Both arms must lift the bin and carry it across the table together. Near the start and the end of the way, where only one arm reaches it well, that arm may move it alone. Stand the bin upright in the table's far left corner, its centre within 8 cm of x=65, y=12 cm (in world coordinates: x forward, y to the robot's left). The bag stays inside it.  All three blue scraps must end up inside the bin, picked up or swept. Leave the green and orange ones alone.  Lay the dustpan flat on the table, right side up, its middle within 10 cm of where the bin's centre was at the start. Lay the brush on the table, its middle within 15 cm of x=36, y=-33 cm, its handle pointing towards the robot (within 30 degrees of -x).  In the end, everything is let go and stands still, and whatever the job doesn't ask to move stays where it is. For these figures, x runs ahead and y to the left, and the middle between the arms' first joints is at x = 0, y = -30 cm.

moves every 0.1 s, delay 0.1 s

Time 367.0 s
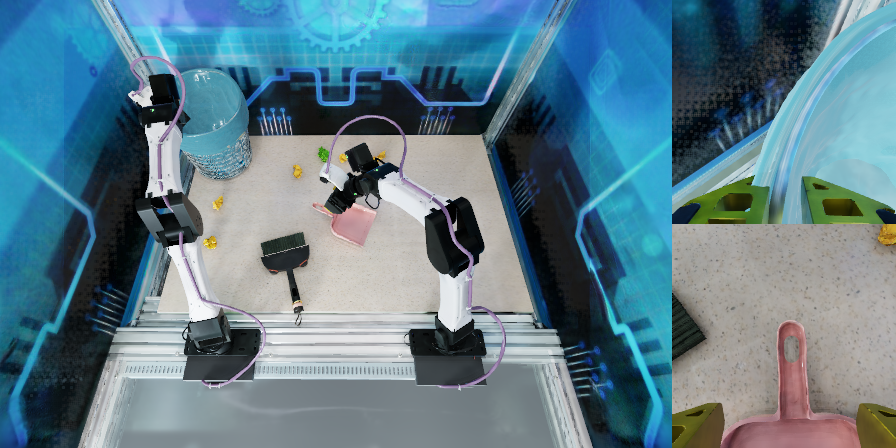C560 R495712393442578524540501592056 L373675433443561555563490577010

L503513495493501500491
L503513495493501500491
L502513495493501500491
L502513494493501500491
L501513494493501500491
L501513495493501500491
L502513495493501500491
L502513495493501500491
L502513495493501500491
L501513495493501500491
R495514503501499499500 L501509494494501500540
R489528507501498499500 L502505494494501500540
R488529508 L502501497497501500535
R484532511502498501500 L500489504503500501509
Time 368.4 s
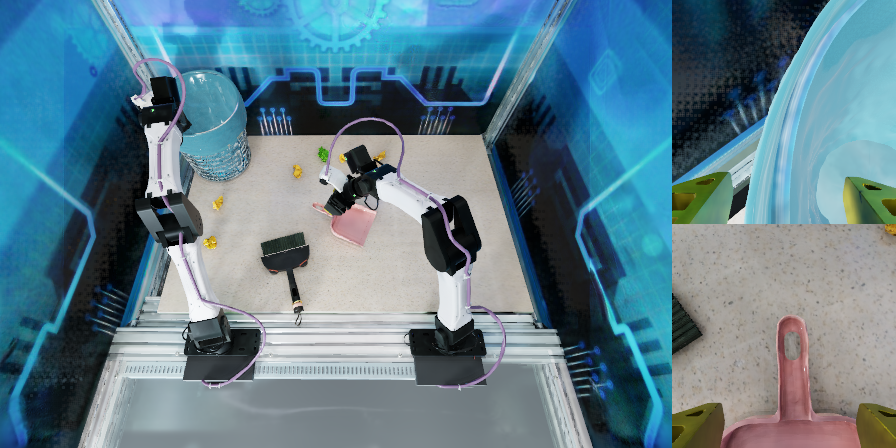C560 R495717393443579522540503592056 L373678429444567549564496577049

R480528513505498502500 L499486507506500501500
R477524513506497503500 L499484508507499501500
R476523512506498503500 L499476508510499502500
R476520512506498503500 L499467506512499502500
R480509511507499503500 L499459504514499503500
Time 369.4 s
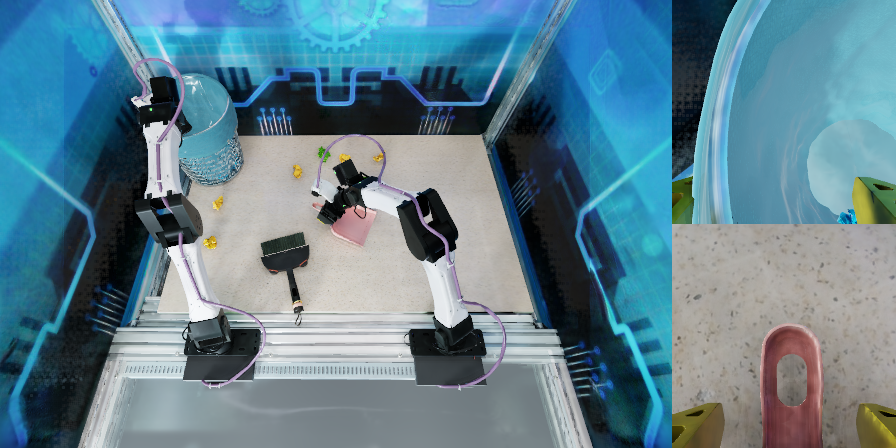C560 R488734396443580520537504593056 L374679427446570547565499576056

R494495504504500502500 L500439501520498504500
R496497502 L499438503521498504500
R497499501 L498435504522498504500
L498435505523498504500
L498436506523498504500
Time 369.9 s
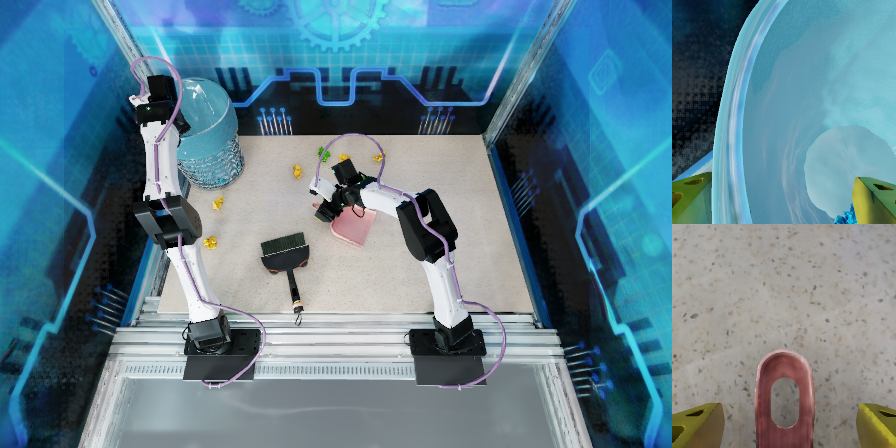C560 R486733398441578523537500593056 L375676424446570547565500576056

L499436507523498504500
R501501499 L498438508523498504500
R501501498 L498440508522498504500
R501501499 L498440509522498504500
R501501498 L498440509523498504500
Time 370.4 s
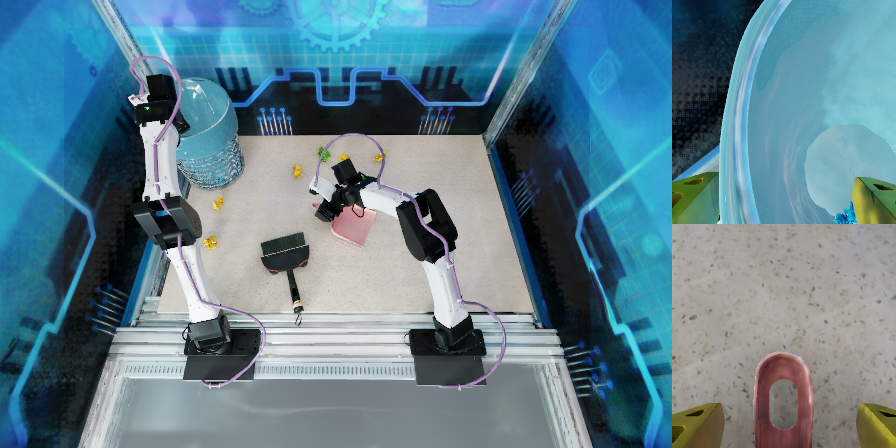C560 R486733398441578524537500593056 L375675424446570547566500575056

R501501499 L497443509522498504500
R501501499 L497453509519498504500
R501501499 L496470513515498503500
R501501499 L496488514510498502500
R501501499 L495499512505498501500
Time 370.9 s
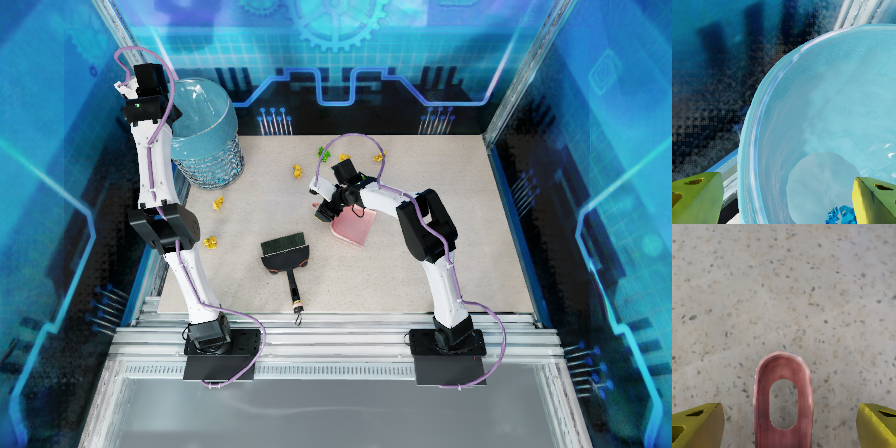C560 R486733398441578524537500593056 L375660423444560557565490575056

R501501499 L496502509503498501500
L497505507
R501501498 L497507505
R501501499 L498509504
L498510503
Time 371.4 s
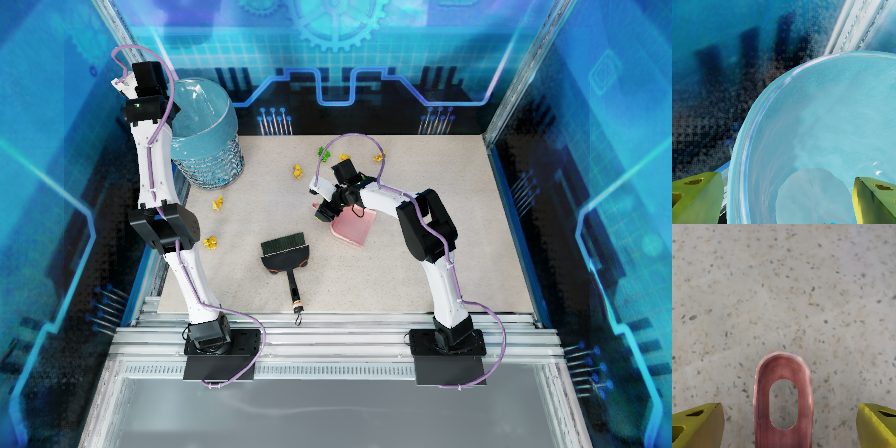C560 R486733398441578524537500593056 L374657425443556560564486575056

R501501499 L499511503497500500500
L500510502497500500500
L500505500
hold
L500499498
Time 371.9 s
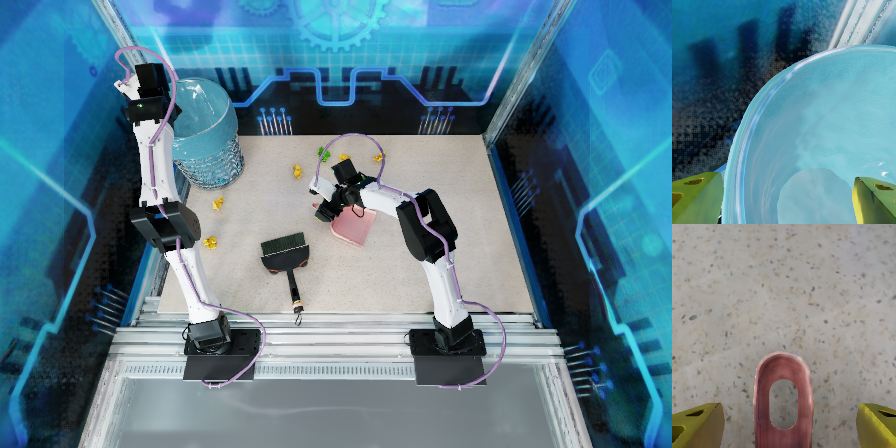C560 R486733398441578524537500593056 L374660426442557558564487576056

L501499498
L501499498
L500500498
L500499498
hold
L501500498
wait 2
R501501499499500500460
R501501499499500500460
R500501499499500500464
R500501498499500500477
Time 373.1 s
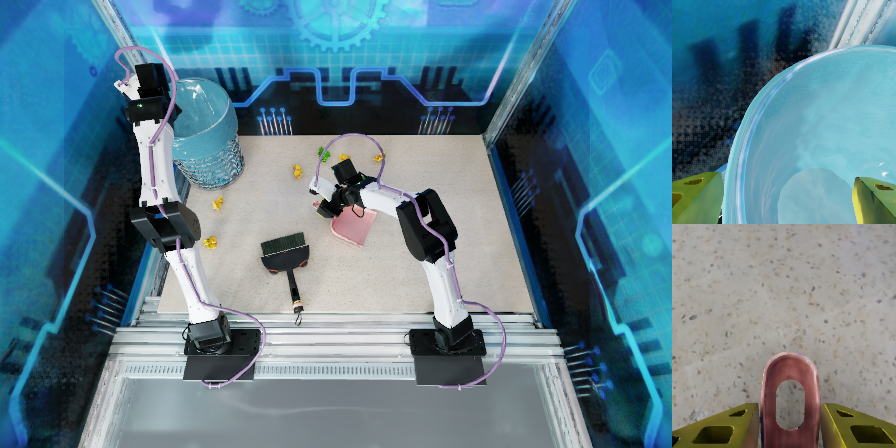C560 R486733398442578523537500593024 L374660426442557558564487576056

R500501498499500500477
R500501499499500500477
L500498499
L500497499
L501496499
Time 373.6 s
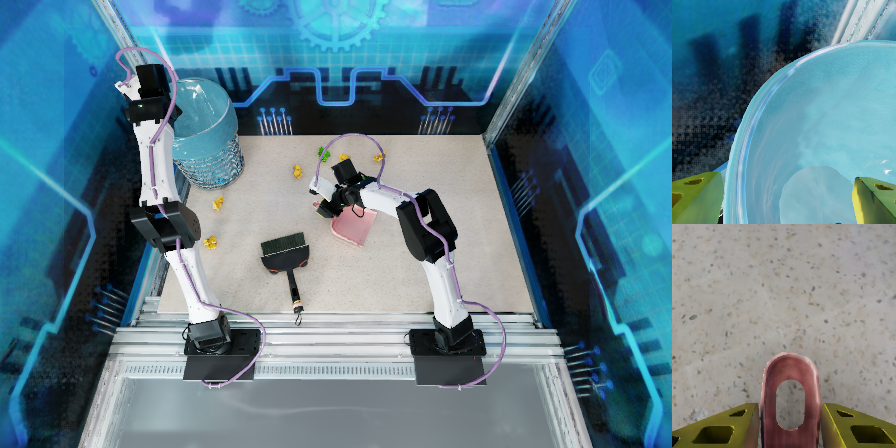C560 R486733398442578523537500593024 L374661426442558557564488576056

L500495500
L500495500
L500495500
L500495500
L500495500
L500496500
L500496500
L500497500
L500497500
L500497500
L500497500
L500497500
L500497500
L500497500
L501497500
L501497500
L500497500
L500498500
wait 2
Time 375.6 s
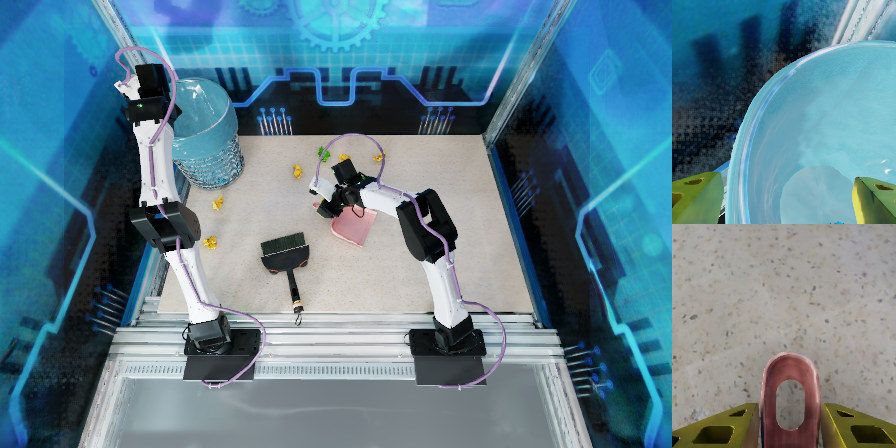C560 R486733398442578523537500593024 L374661426442558558564488576056

hold
L500502502
L500502502
L499502502
R506491503 L512501494502503500500
R511482506500501500490 L525500487505506500500
R517473510501502500490 L537500480506509500500
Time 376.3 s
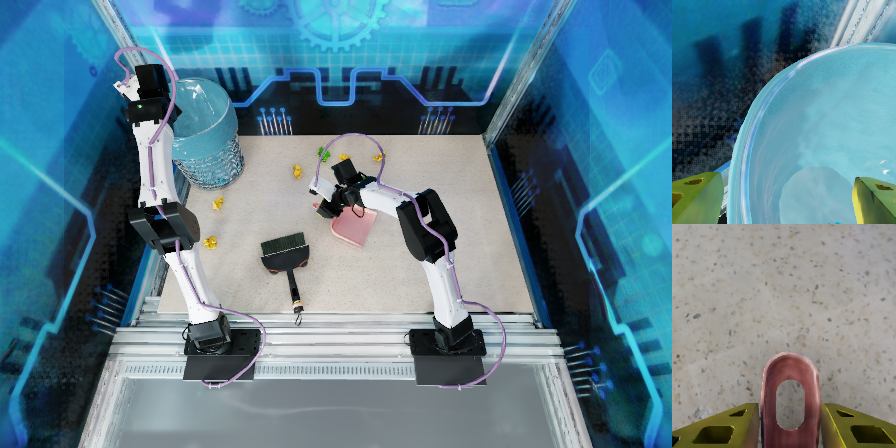C560 R486733398442578522537501593024 L374660425442557558564487576056

R523464517503503500490 L543491482510510501500
R526455522505504501490 L543490486511511501500
R517455520508502502490 L529497495507508500500
R519453523510501503490 L527506494503508499500
R523452525511501503490 L529514490501508498500
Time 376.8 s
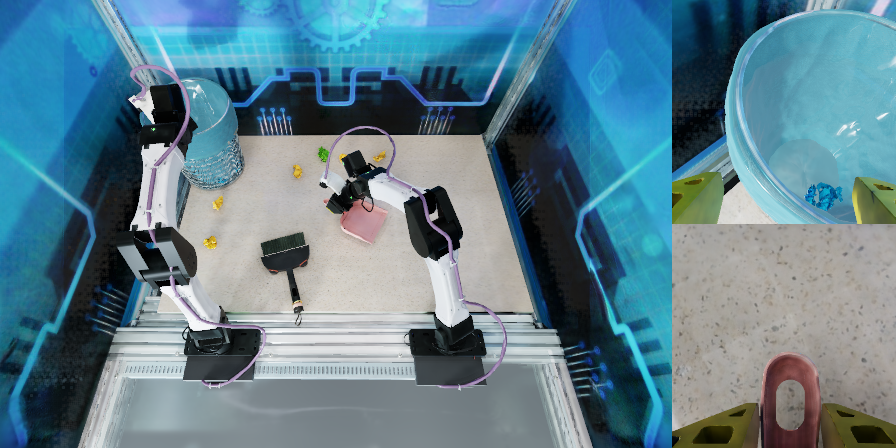C560 R495731400445582519543508590024 L388658414447552567571484569056

R531450530511502503490 L537522481498510498500
R524452528512501503490 L530514487499508498500
R525456528513501503490 L529511487499508498500
R526460527513500503490 L529516484497507497500
R531463529512500503490 L535527477494508497500
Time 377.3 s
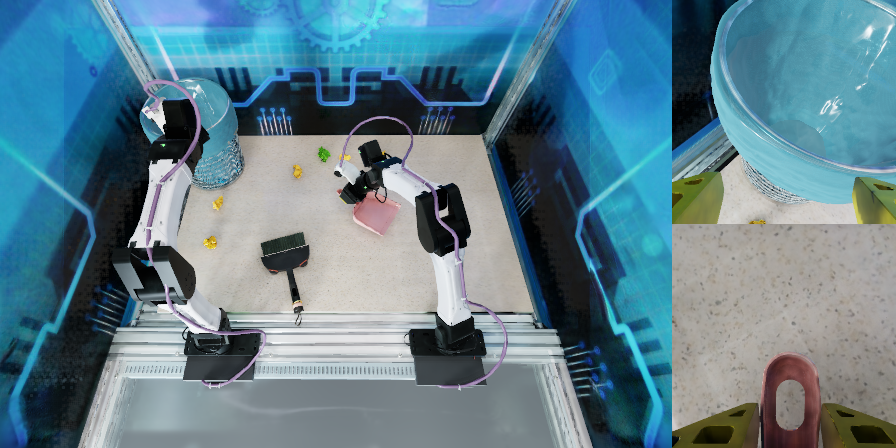C560 R506728407447582521549509587024 L399660407453551572576483562056

R524463526513500503490 L527523483494507497500
R527465529513500502490 L525524481493506497500
R527471527511500501490 L525528478491505496500
R531471531511500501490 L531536471488506496500
R524476526510500501490 L524532477489505496500
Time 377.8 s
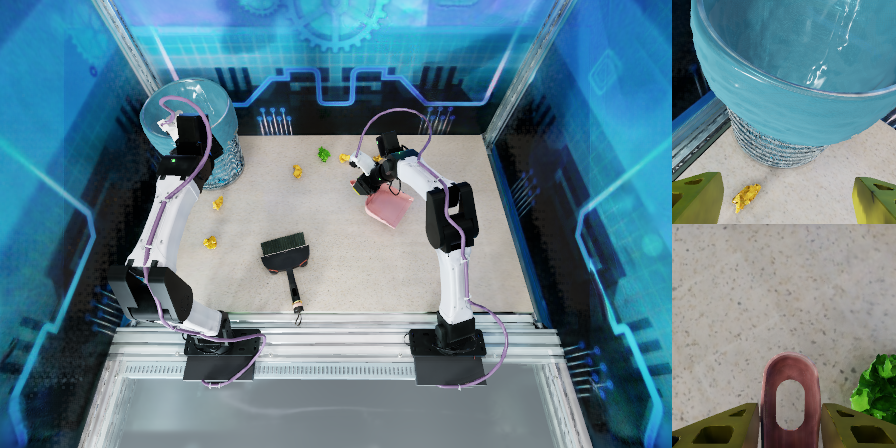C560 R518723415446580526553508585024 L409664399460554574581484556056

R528486525508500500490 L521534475488504496500
R529494523506500499490 L521538472486503496500
R534495527506501499490 L528544466484505496500
R527494522506500499490 L521537472486503497500
R529492523507500499490 L519536471485503498500
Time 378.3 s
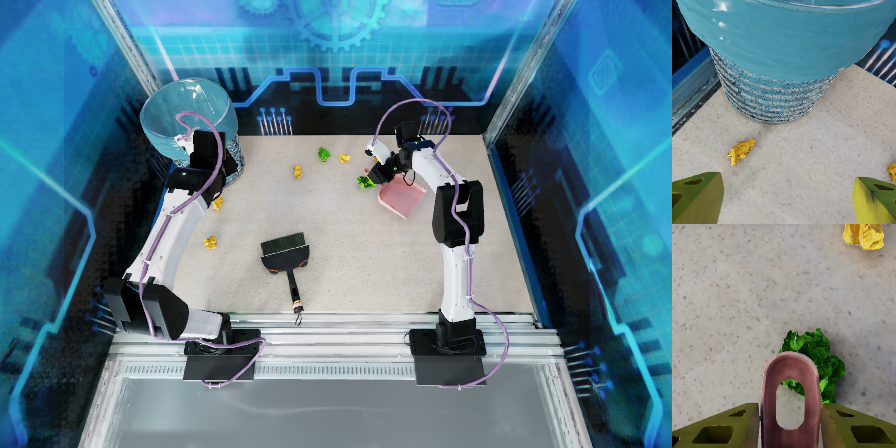C560 R530720423447579531557506582024 L419671391467561572585486551056

R530492524507500499490 L519538469484503498500
R534492528507501499490 L525543463482504498500
R527493523506500498490 L517537468484502498500
R529497522506500498490 L516537468484502498500
R529501521505500498490 L517538465484502498500
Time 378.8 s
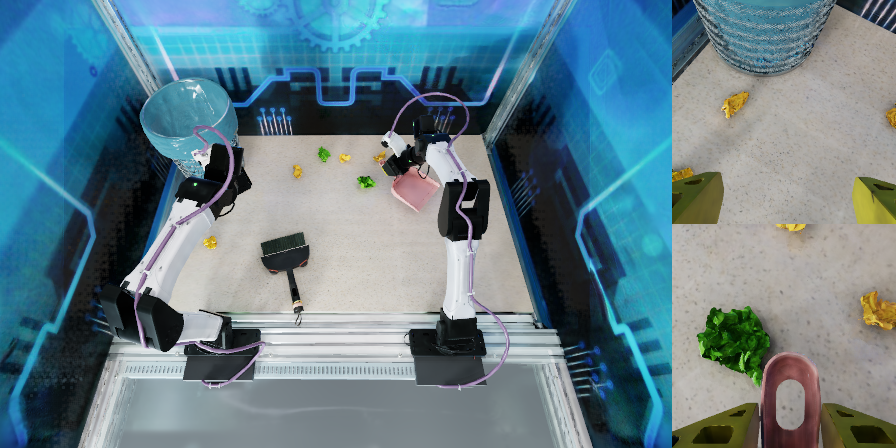C560 R541720430449579534561506579024 L427677383473568568588488547056

R534504525505501498490 L523543460482503498500
R527502520505500498490 L517536467484502499500
R524509517505500498490 L515536466484501499500
R519514514506499498490 L516537463483502499500
R519520517506498498490 L521542457481503499500
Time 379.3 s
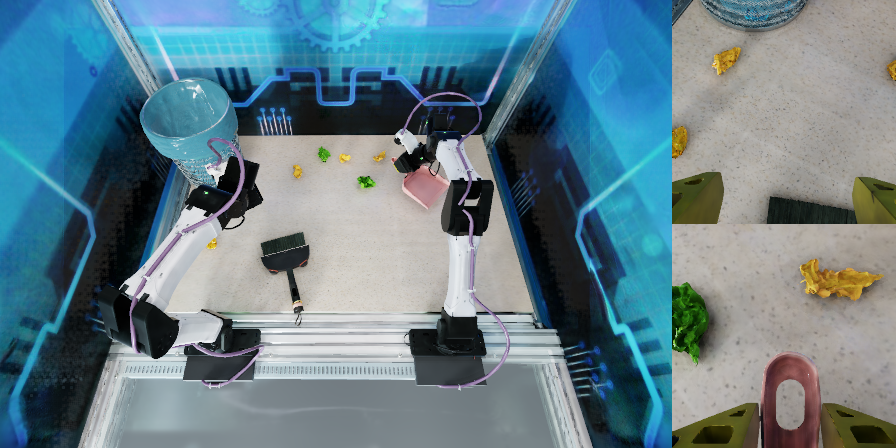C560 R552724436451580536565506575024 L436684374478575562590490543056

R514514517508498498490 L514535465484502500500
R513510519509498498490 L513536464483502500500
R511505519511498498490 L515537461483502500500
R509505520512498498490 L520541455481503499500
R508504519511498498490 L513535462483502500500
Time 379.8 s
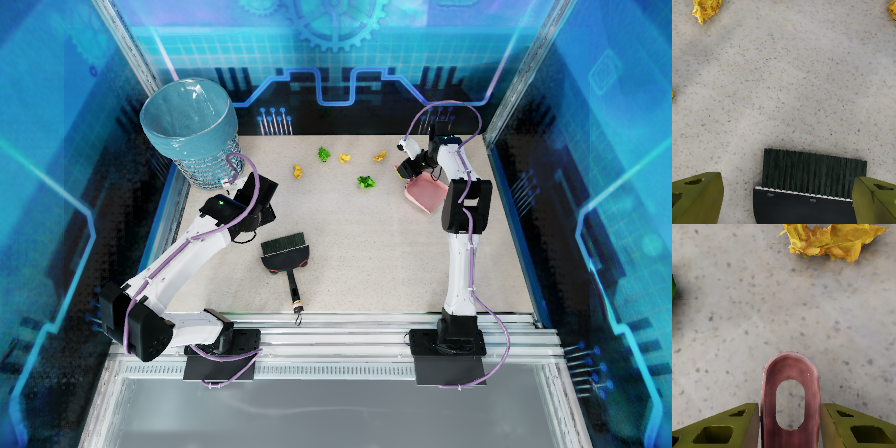C560 R556732437451581533566509575024 L443691366482580557592493539056

R507503516510498498490 L511534462482501500500
R506503513508498498490 L513535460482501501500
R506503512508498498490 L518540454480503501500
R506503511507498498490 L510536461481502502500
R506503511507498498490 L508537461481501503500
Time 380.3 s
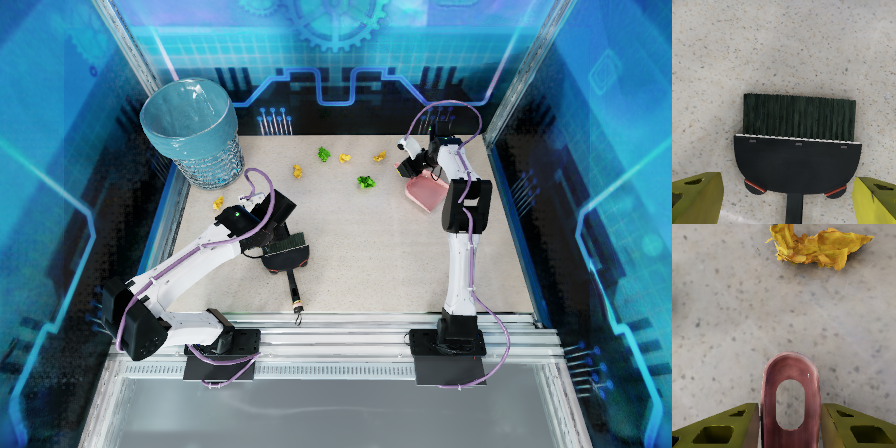C560 R556733439451580536566506575024 L454699355490587549594492533056

R505503509506498499490 L509538460481501504500
R504502507505499499490 L512541457480502505500
R502502504503499499490 L508538461480501505500
R500502501 L503534465482500505500
R499502499 L500531468484500505500
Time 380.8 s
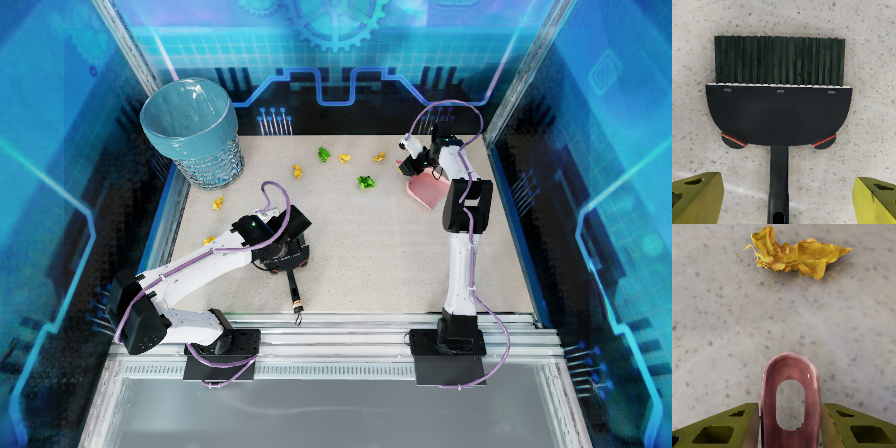C560 R558733442451578540565501576024 L462705347495591541596492528056

R499502498 L498529469484500506500
R499502498 L497527472485500507500
R500502498 L495526475486499507500
R500502498 L494525476487499507500
R500502498 L493524476487499507500
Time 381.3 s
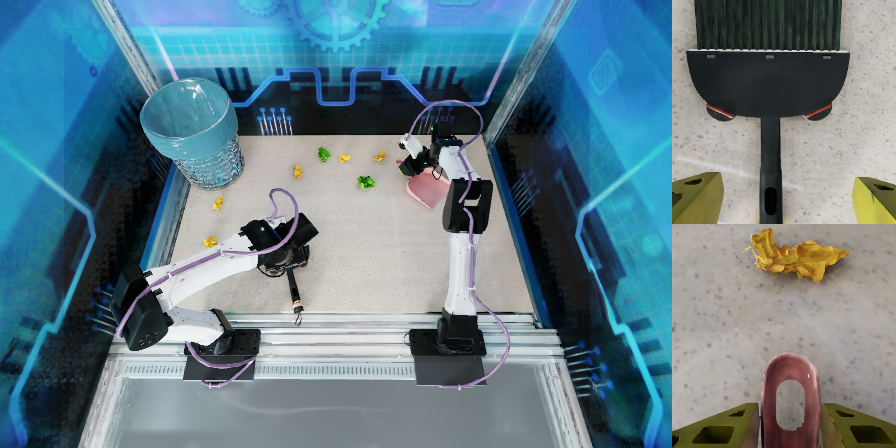C560 R558733442451577541564500576024 L466709342498593536596492527056

R500502498 L493524476487500507500
R500502498 L493524477488500507500
R500502498 L491522479488499508500
R500501498 L490520481489499508500
R500502498 L489519482490499508500
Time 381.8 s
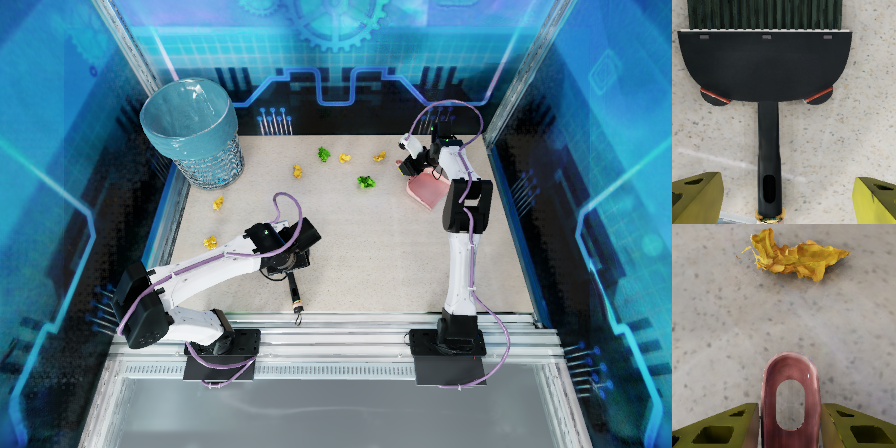C560 R558733442451577541564500576024 L467711340498595533596493526056

R500501498 L489517483490499507500
R500502498 L489517484490499507500
R500501498 L488517484490499507500
R500501498 L489515486491499507500
R500501498 L490511488493499506500
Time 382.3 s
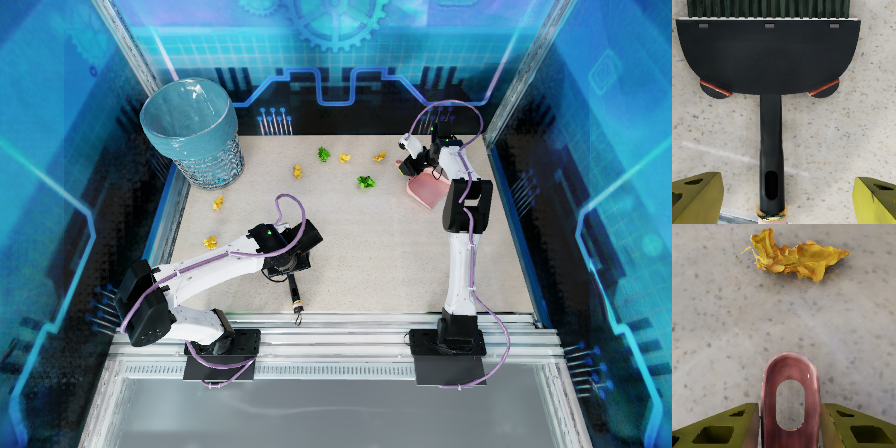C560 R558733442451577541564500577024 L467713339497595530596495526056

R500501498 L493505492496500504500
R501501498 L495502495498500502500
R501501498 L497500497
R501501498
R501501498
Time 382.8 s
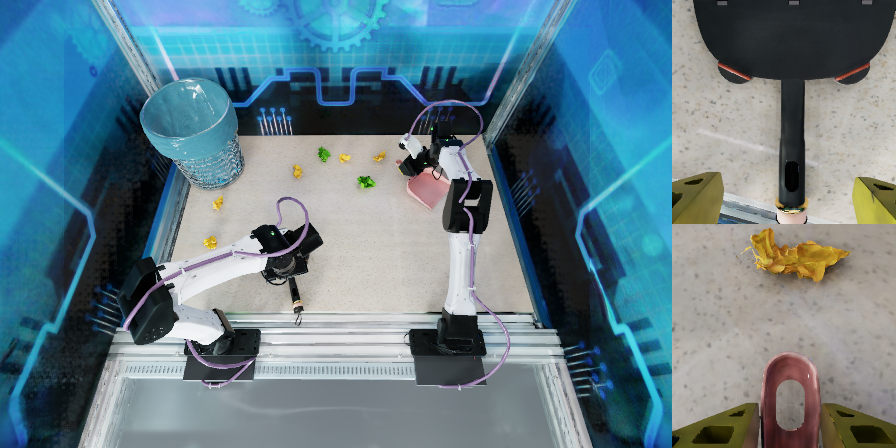C560 R558733442451577541564500577024 L465716336492597524596501527056

R501501498
R500501498
R501500498499500500533 L501514503
R501499498499501500533 L502529505501501500500
R501497499499501500526 L504530507
R499488504 L508533513503502497500
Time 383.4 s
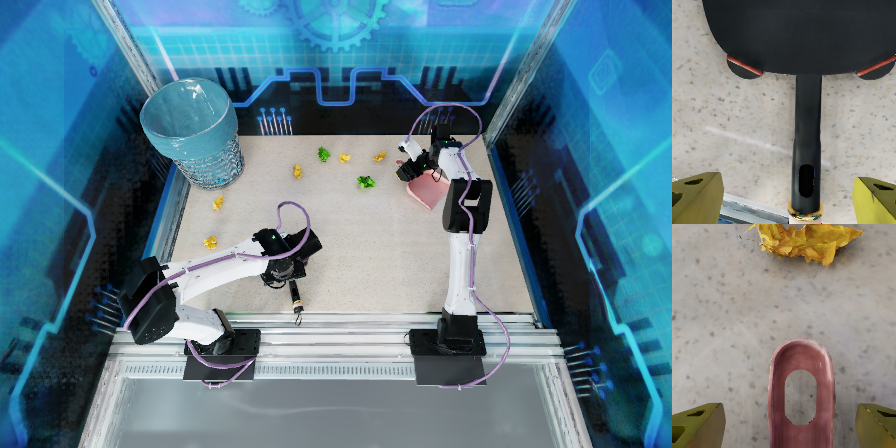C560 R558736440452579538565503576055 L462721334489597522596505527056

R499482507504500501500 L512535518504502495500
R499481508505500501500 L511535517504502495500
R499472508507500501500 L511533519504501495500
R498463508509500501500 L512529520505501494500
R499448508512500501500 L512519519505501494500
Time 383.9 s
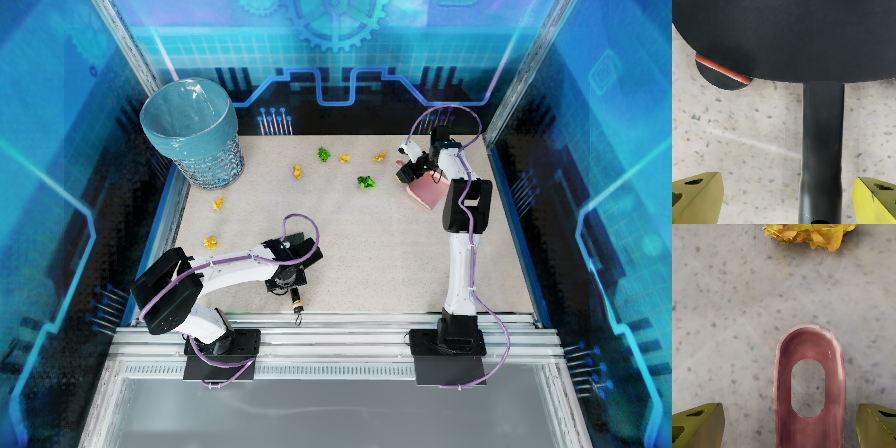C560 R558737439452580537565504576056 L462735335488597521596507526056

R499433510515500501500 L510510516504501495500
R499424512517500501500 L510502514504501495500
R499428515518500501500 L508501512503501496500
R499438515516500501500 L506501510502500497500
R499443513515500501500 L505501509502500498500
